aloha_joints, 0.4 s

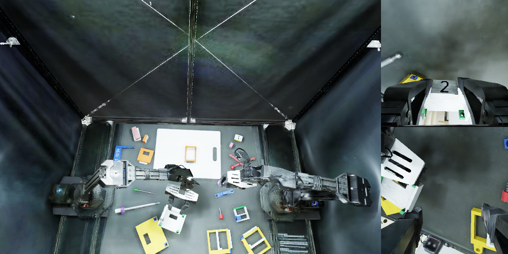R joints -11 -32 33 8 56 77, 24 -159 244, -1 53 -85, 2 -85 -53, 46. L joints 8 32 -5 -29 81 -58, -52 49 59, -51 21 -83, -29 -95 -6, 42. Camera -177 10 1254, 42 -2 -91, 2 -100 3
[0.144, 0.563, -0.080, -0.508, 1.407, -1.007, 0.66, -0.192, -0.555, 0.582, 0.140, 0.979, 1.342, 0.74]

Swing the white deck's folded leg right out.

[0.051, 0.612, -0.207, -0.268, 1.439, -0.478, 0.00, -0.209, -0.549, 0.595, 0.144, 0.966, 1.351, 0.74]
